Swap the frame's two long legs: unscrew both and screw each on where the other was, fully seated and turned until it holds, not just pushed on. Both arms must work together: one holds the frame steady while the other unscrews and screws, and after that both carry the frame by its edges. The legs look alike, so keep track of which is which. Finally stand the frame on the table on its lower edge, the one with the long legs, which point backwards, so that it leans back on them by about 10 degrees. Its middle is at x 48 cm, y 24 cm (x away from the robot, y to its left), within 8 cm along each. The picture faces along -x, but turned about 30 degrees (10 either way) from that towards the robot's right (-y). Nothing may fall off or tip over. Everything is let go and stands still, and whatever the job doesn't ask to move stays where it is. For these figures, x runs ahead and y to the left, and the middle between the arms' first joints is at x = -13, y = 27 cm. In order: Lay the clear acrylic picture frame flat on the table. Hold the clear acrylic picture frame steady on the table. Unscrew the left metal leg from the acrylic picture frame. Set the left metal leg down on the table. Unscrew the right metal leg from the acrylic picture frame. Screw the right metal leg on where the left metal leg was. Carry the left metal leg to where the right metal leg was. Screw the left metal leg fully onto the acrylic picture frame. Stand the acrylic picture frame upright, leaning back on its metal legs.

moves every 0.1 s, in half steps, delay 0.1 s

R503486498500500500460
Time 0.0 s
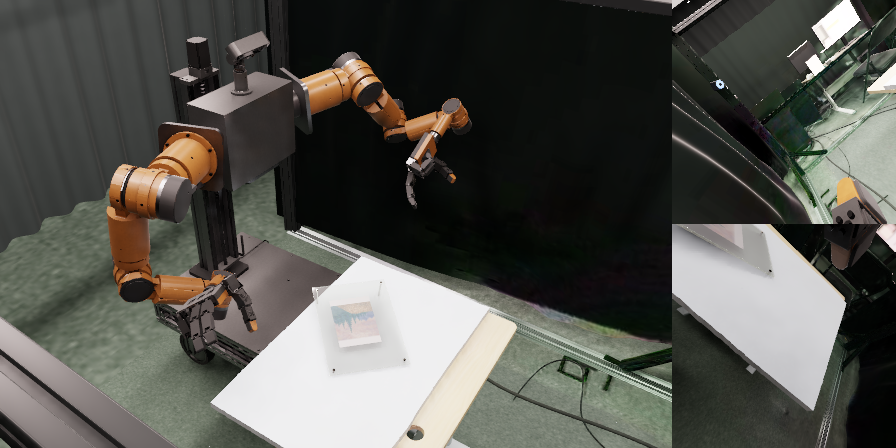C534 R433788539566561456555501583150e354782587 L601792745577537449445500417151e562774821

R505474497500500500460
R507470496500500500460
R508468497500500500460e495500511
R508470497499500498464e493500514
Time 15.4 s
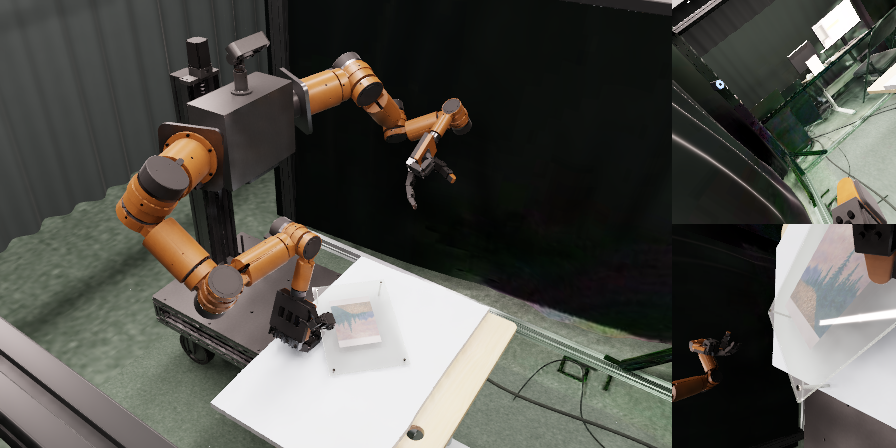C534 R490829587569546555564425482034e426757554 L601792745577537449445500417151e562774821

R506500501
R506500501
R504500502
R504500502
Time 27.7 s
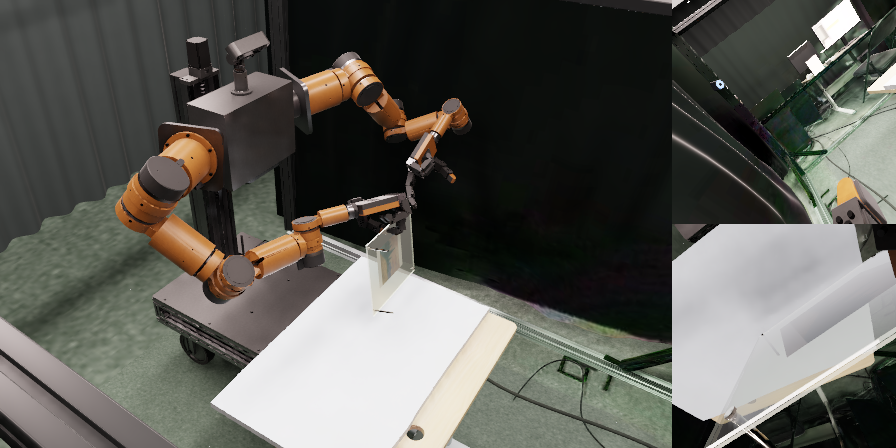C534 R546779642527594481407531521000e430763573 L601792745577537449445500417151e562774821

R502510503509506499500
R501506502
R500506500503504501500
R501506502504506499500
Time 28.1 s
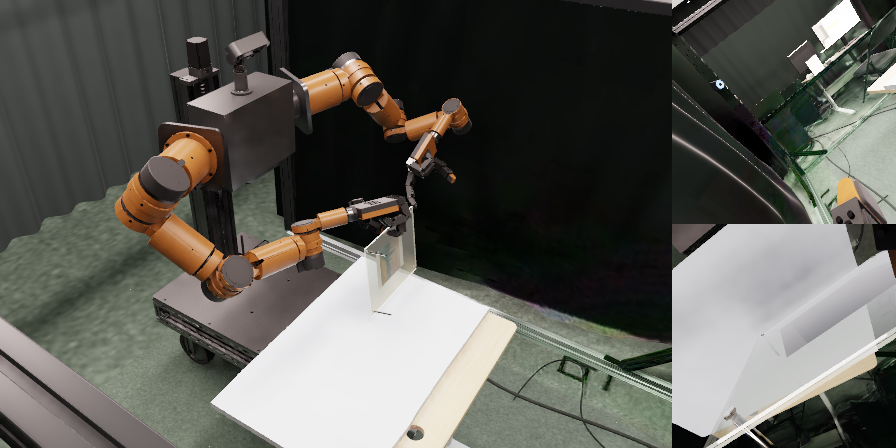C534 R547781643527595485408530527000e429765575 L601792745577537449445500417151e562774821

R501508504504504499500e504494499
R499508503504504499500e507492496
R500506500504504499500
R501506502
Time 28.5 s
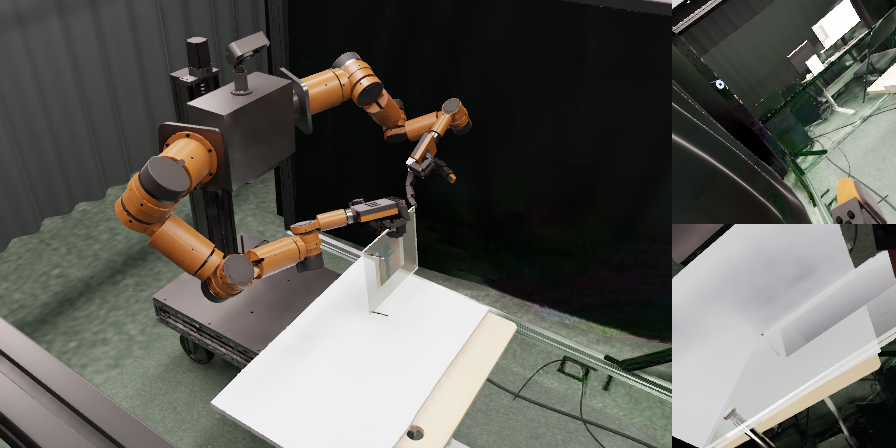C534 R547782643527596488410529531000e429764576 L601792745577537449445500417151e562774821

R501504502503502501500
R501504502503504501500
R501504502
R500504500
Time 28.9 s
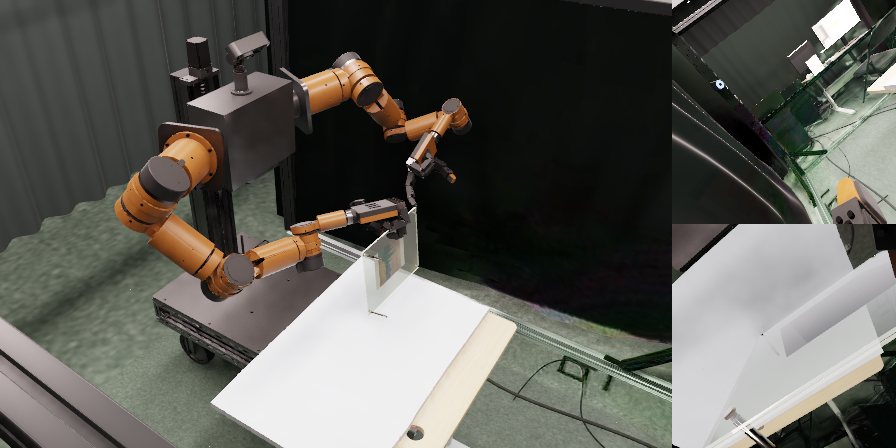C534 R547783643526596489410529534000e429765577 L601792745577537449445500417151e562774821

R500506500e506490491
R500506500e508490490
R500504500
R500504500
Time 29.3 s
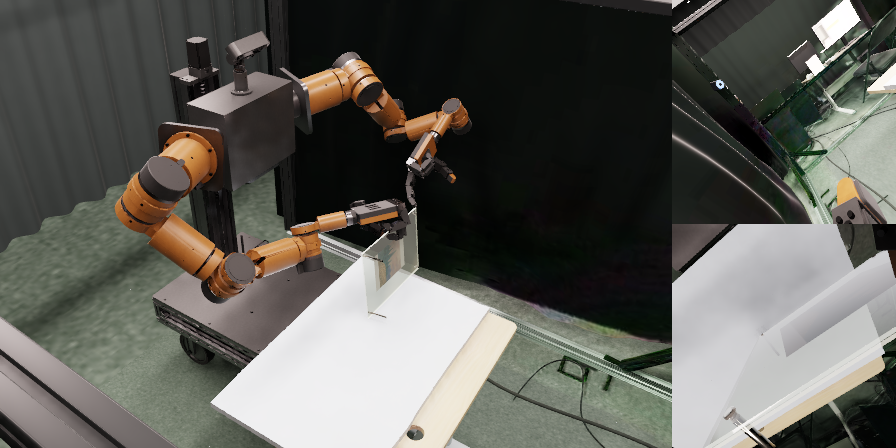C534 R547784643526596489410528534000e430764576 L601792745577537449445500417151e562774821

R500504500
R500506500
hold
hold
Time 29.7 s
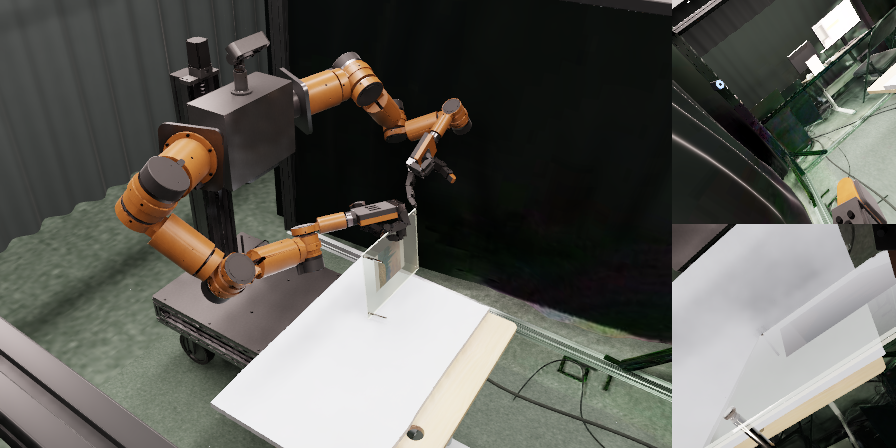C534 R547785644526596489410528534000e430764576 L601792745577537449445500417151e562774821

hold
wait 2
R498498501500500500514
R497498502500500500507
R497498502500500500506
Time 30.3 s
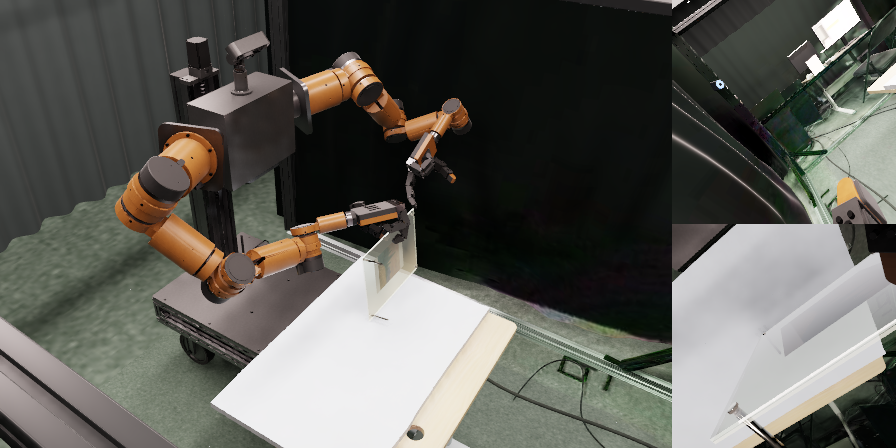C534 R547785644527596489410529534006e430764576 L601792745577537449445500417151e562774821

R497496502500500500506
R497496502500500500508
R497498502500500500506
R497498502502500499512
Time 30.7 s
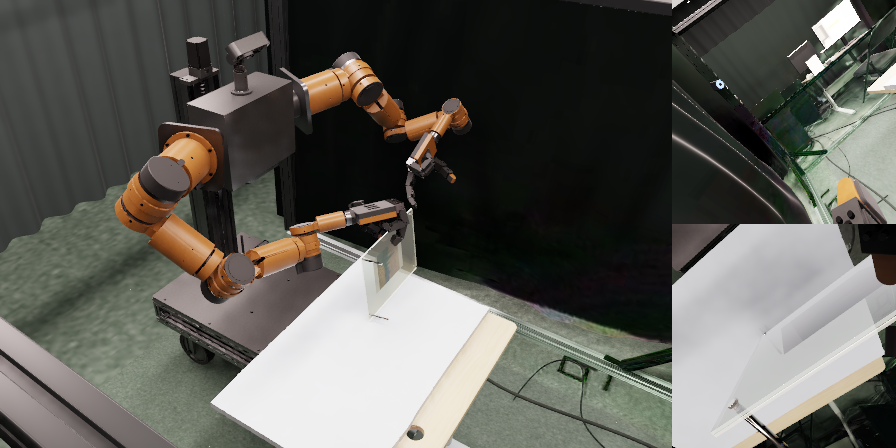C534 R546784644527596489410529534018e430764576 L601792745577537449445500417151e562774821

R497496502500500500511e504492492
R487492499494496499515e503492483
R477490501489492498511
R476490500487494499500
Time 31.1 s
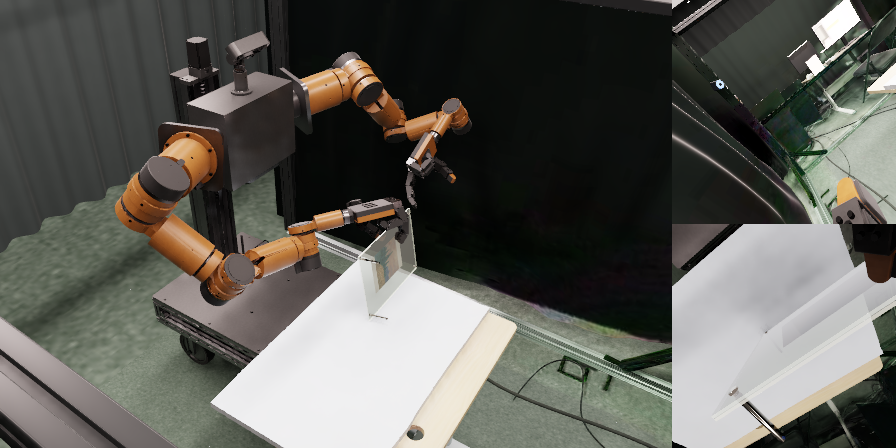C534 R544783644528595487410530531040e430763574 L601792745577537449445500417151e562774821

R481492501493496500500
R481500508494494499517
R479504512492494498517
R477506513490494500500
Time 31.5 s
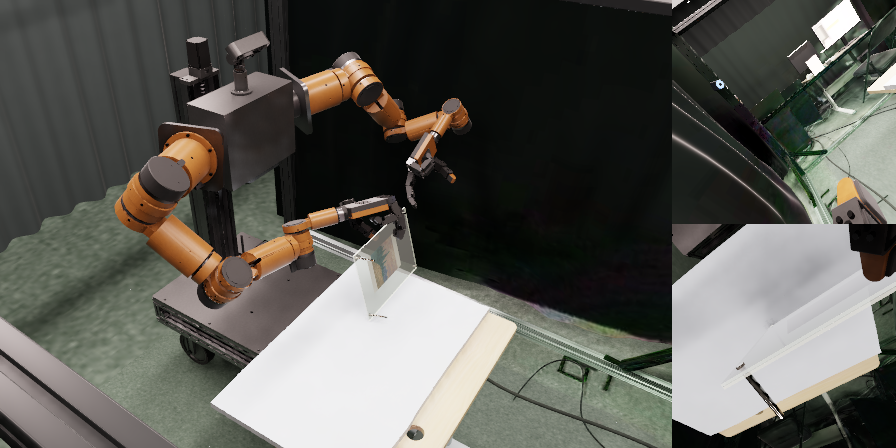C534 R539782645529594481409533525055e428764571 L601792745577537449445500417151e562774821

R478504515490494500500
R479506512492494498516
R477508513492494498516
R477510513492496498500
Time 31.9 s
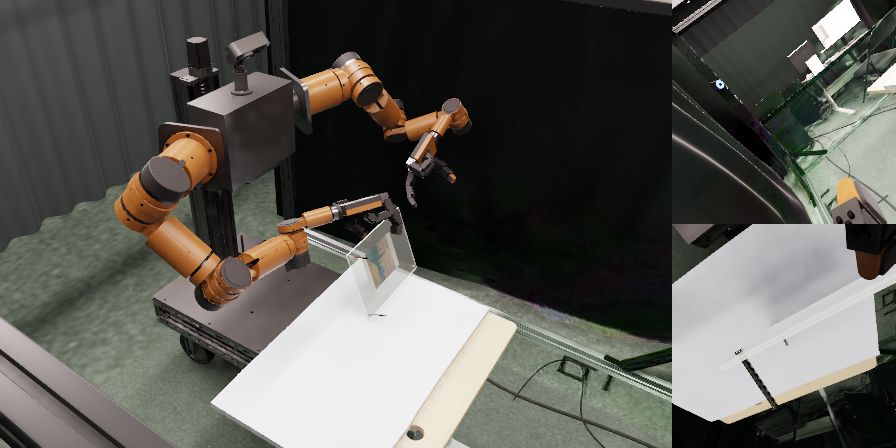C534 R534783648532592475408536517074e427764571 L601792745577537449445500417151e562774821

R477510516493496500500
R478510515493494500500e504496495
R487504509e506494494
R487506506494498499516
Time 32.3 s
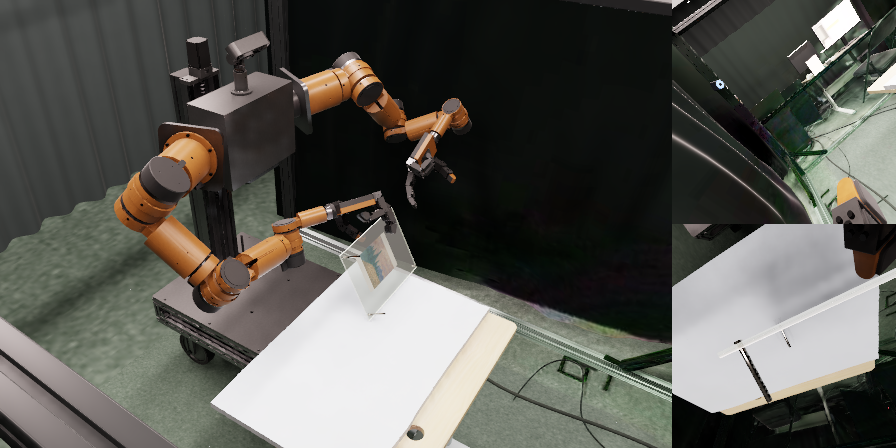C534 R530785651533590472408537513073e427765570 L601792745577537449445500417151e562774821

R482510512492496498516
R478512515493494500500
R478514515493496500500
R480514513492496498500
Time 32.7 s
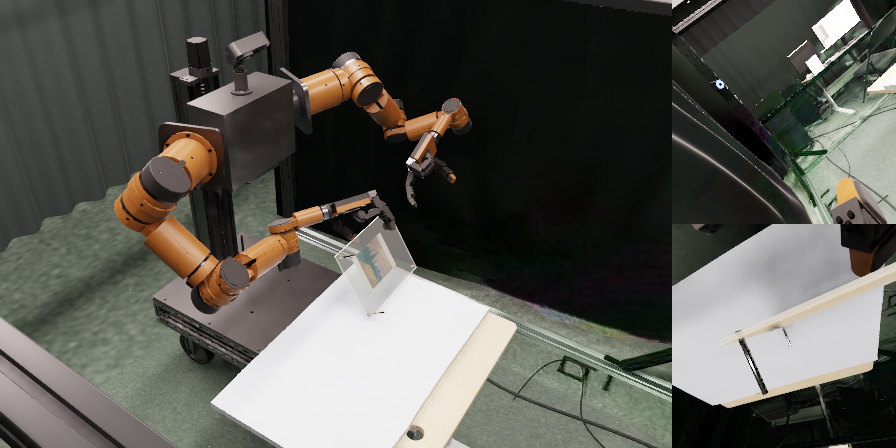C534 R526787653534588468408538508089e426765570 L601792745577537449445500417151e562774821

R487506509
R487508506497496499517
R482514510494496499517
R481516511492496498500
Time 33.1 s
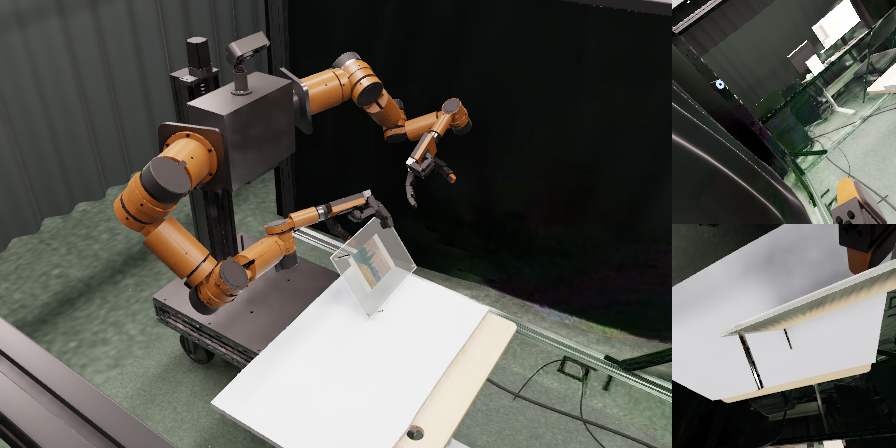C534 R523790655536587466408540504103e425766570 L601792745577537449445500417151e562774821

R480516513492494498500
R482516512492494498500
R488510508
R488510508496498501516
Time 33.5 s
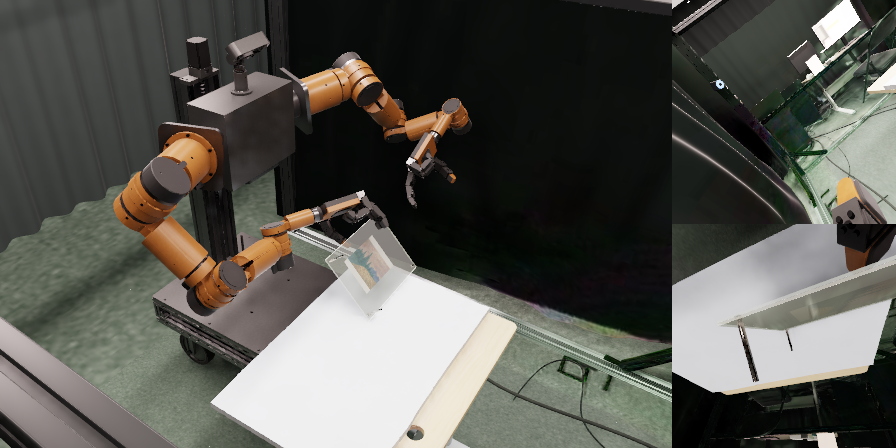C534 R519793658538584462409541498105e424767571 L601792745577537449445500417151e562774821

R485516510493496500516e506496501
R483518511493496500505e506496501
R483518511492496498500
R482518512492494498500
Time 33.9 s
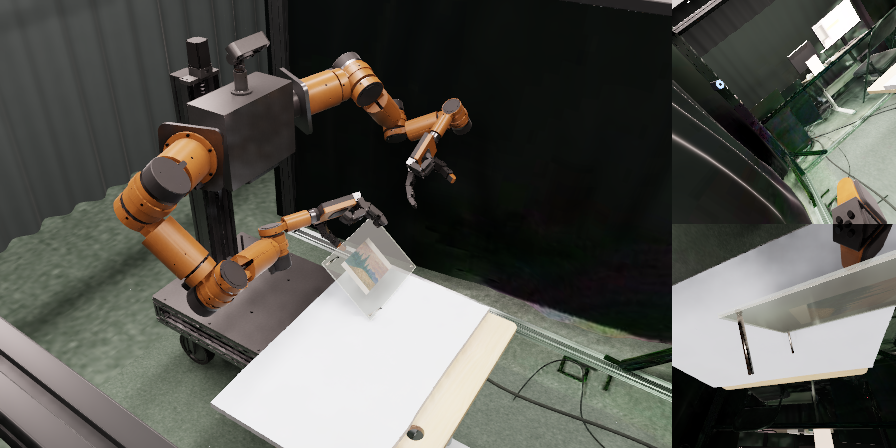C534 R516796660540582459409541494121e425767571 L601792745577537449445500417151e562774821

R490512507494496499500
R492512506498500501510
R487518509500500500510
R486522512
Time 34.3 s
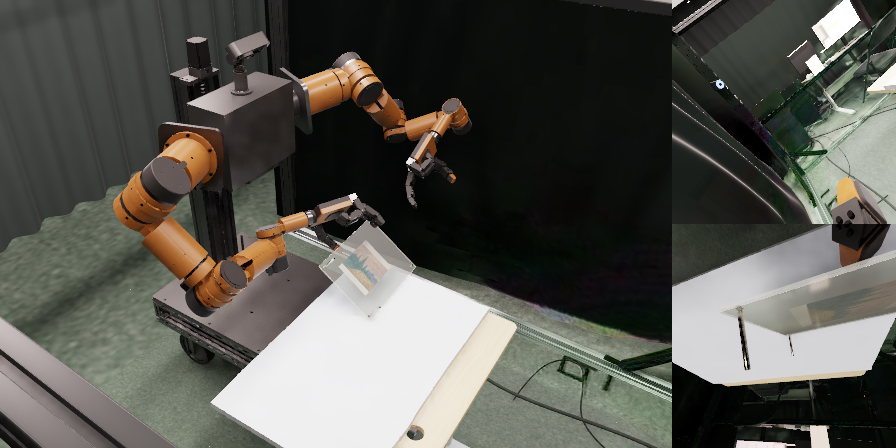C534 R514800662541581457409541491130e424768572 L601792745577537449445500417151e562774821

R487524509
R487522509
R488522508
R490524507
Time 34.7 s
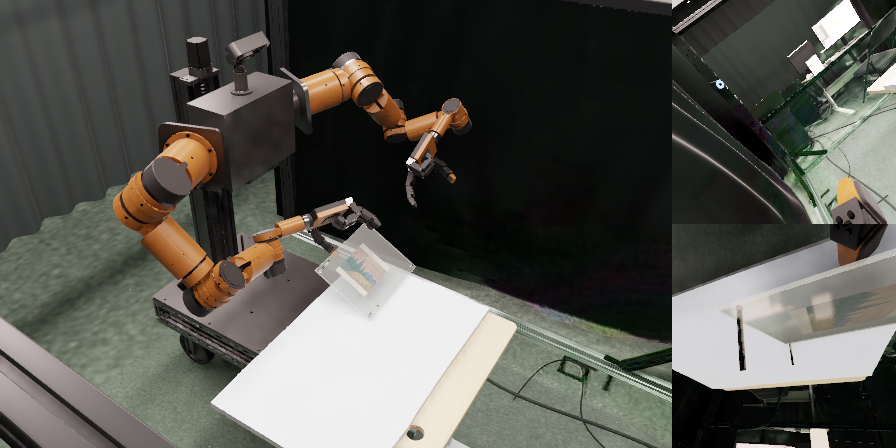C534 R511805664541581457409541491131e422769574 L601792745577537449445500417151e562774821

R490524507
R490524507
R490524507
R493514504
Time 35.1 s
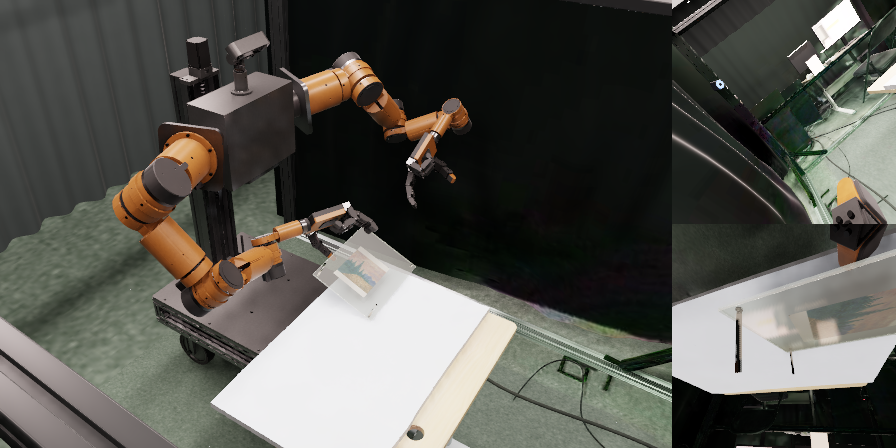C534 R509810665541581457409541491131e421771576 L601792745577537449445500417151e562774821

R493516504
R493522504
R493524504
R492526506
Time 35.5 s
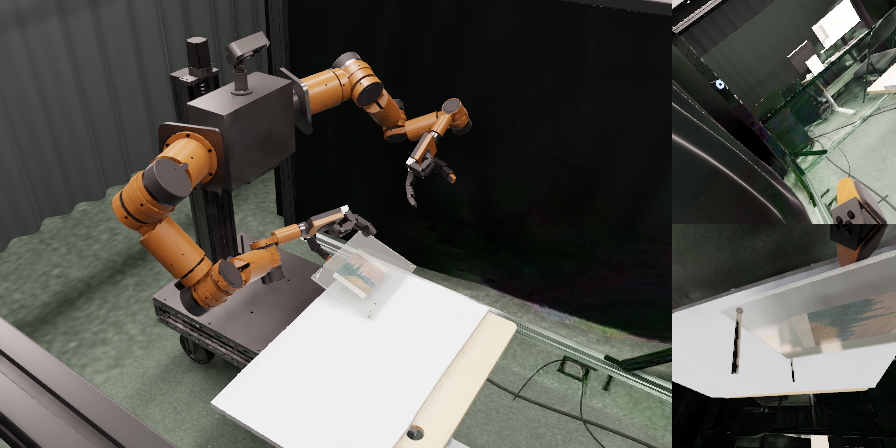C534 R507815666541581457409541491131e421771578 L601792745577537449445500417151e562774821

R492526506e507498510
R495516503e509496506
R497516502
R497520502
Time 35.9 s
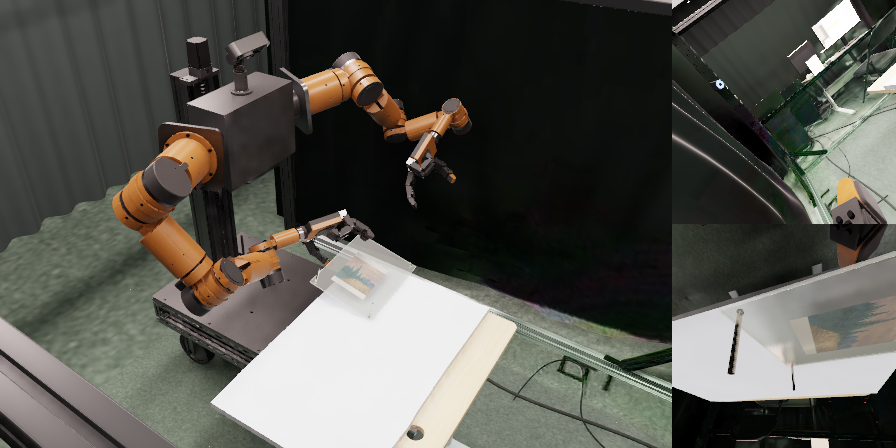C534 R506820667541581457409541491131e421771579 L601792745577537449445500417151e562774821

R497522502
R497520502
R497518502
R497516502
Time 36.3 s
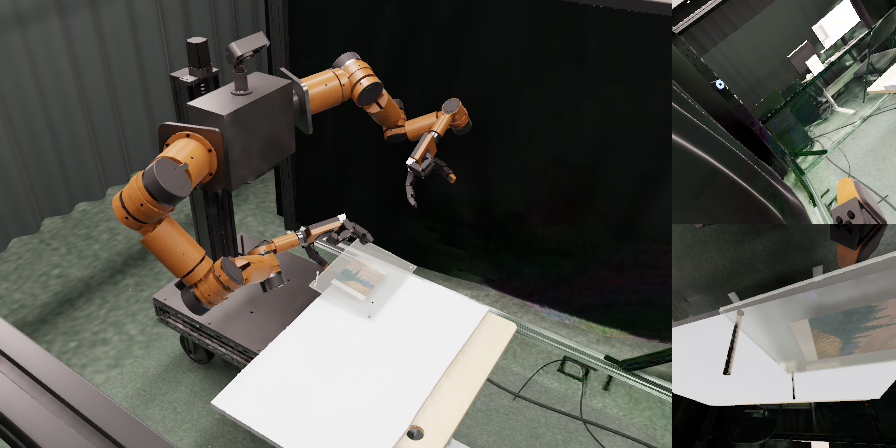C534 R505824668541581457409541491131e421772581 L601792745577537449445500417151e562774821

R498514501
R498512501
R498510501
R498510501
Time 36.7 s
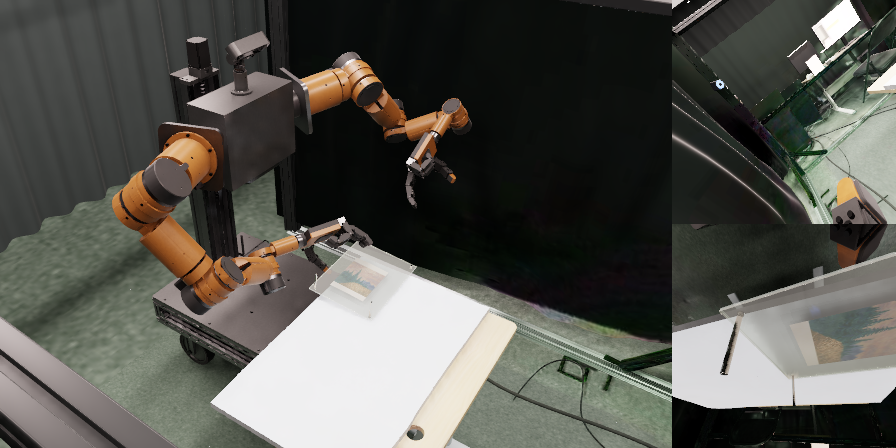C534 R505827668541581457409541491131e421772582 L601792745577537449445500417151e562774821

R498510501
R500510500
R500508500
R498506501
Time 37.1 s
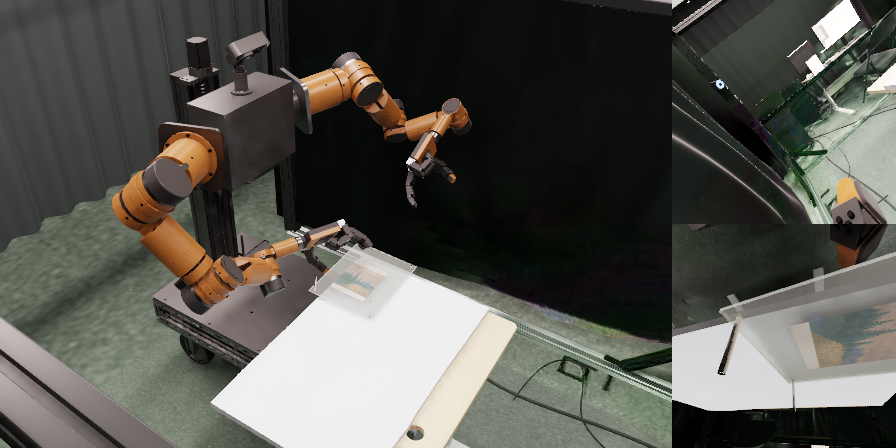C534 R505829668541581457409541491131e421772583 L601792745577537449445500417151e562774821

R498506501
Re508494502
R500502500e508494502
R500504500
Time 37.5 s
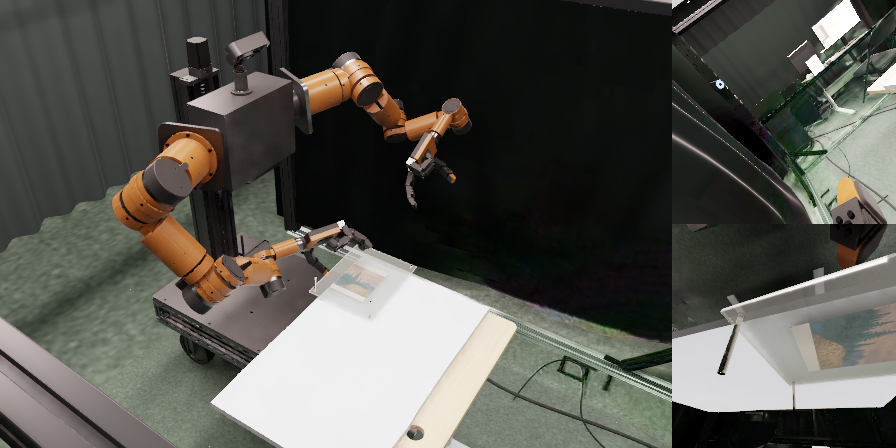C534 R505830668541581457409541491131e421772584 L601792745577537449445500417151e562774821

R500504500
R500504500
R500504500
R500504500
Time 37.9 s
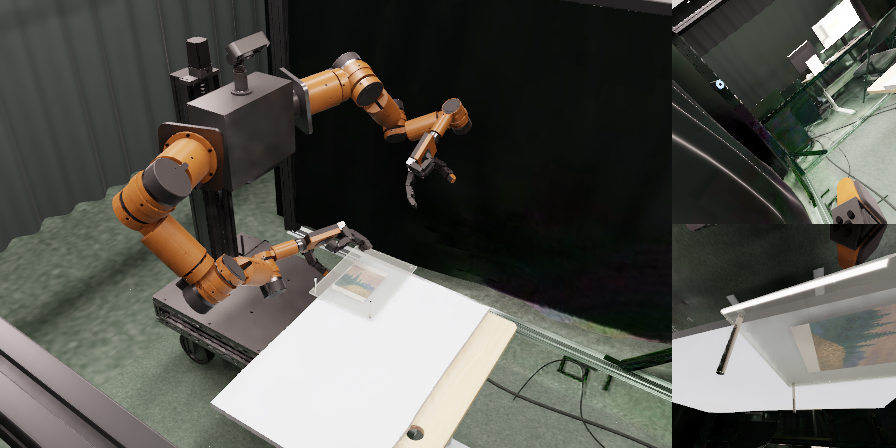C534 R505831668541581457409541491131e422772584 L601792745577537449445500417151e562774821

R498504501
R498504501
R500504500
R500504500
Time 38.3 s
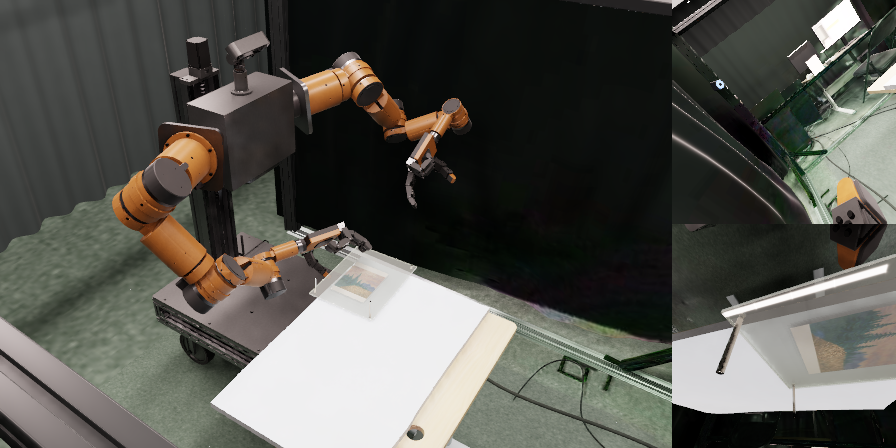C534 R505832668541581457409541491131e422772585 L601792745577537449445500417151e562774821

R500504500
hold
hold
hold
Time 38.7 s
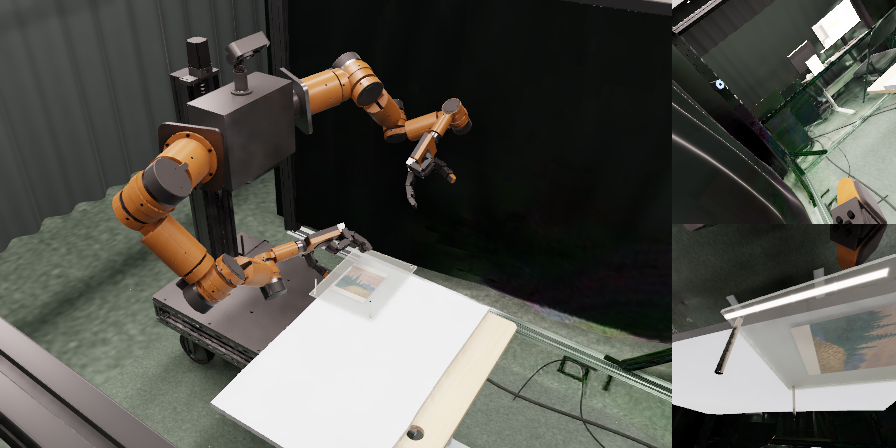C534 R505833668541581457409541491131e422772585 L601792745577537449445500417151e562774821

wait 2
R497494502
R493486504498500501500
R487490509
R481496515
R477498516
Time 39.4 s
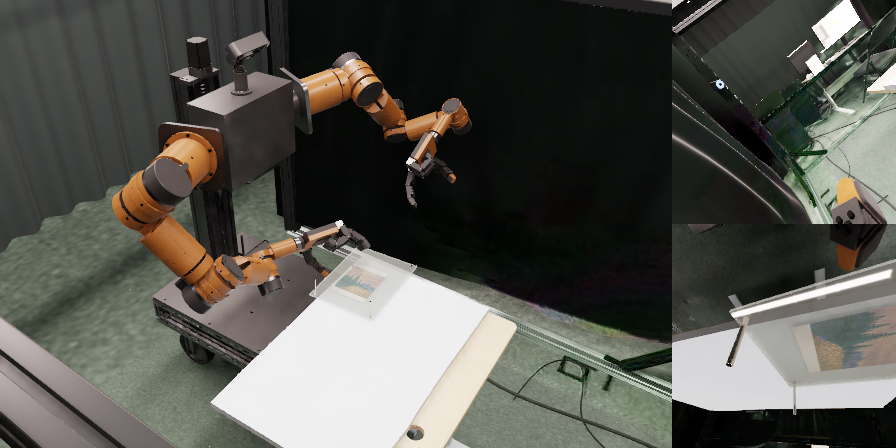C534 R503831669541580456409541490131e421773585 L601792745577537449445500417151e562774821

R480498513
R482494512
R480490513
R482490512
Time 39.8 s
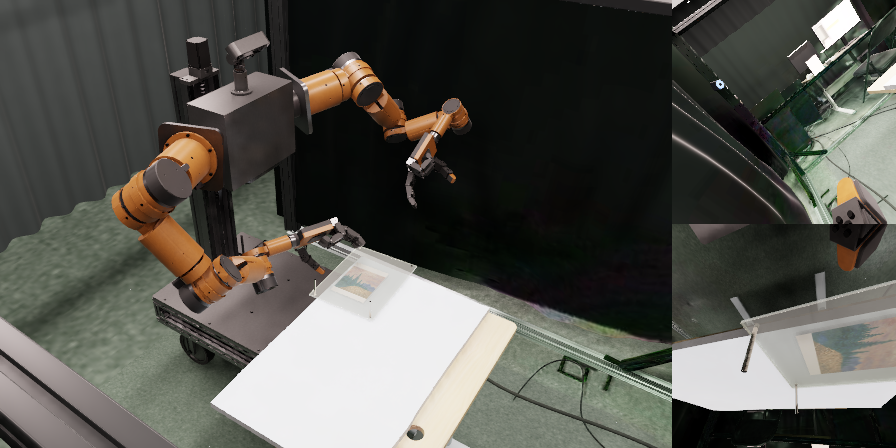C534 R498829672541580456409541490131e419774586 L601792745577537449445500417151e562774821

R483490511
R490494507
R498458504
R501420502e516488477
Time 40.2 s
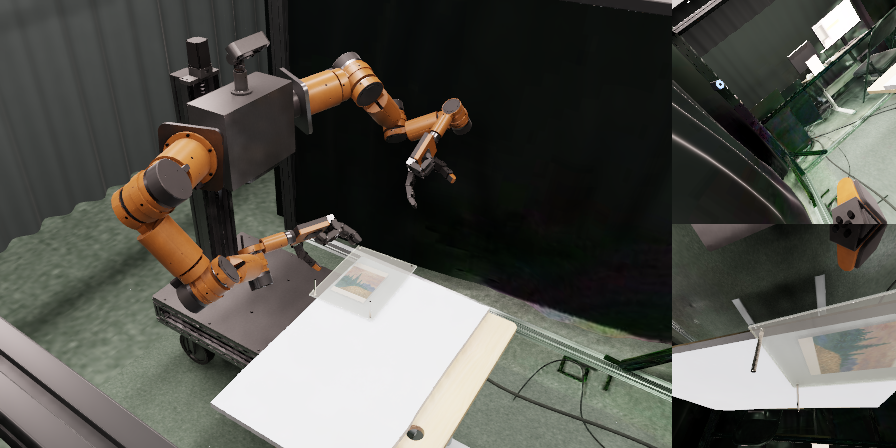C534 R495826674541580456409541490131e417775586 L601792745577537449445500417151e562774821

R500452500e515490487
R498490501
hold
hold
